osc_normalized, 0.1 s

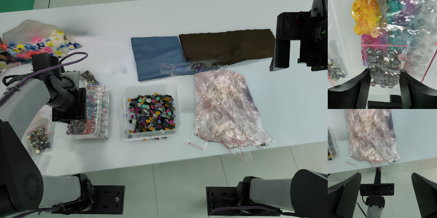R 270 -280 324, 48 -2 -87, -1 -100 2, 87. L 243 295 57, 22 2 -98, 7 -100 -1, 47. Camera -16 3 701, 42 1 -91, 1 -100 0

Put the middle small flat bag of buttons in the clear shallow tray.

[0.000, 0.000, 0.000, 0.000, 0.000, 0.000, -1.00, -0.002, -0.002, -0.018, 0.002, 0.004, -0.002, 0.94]
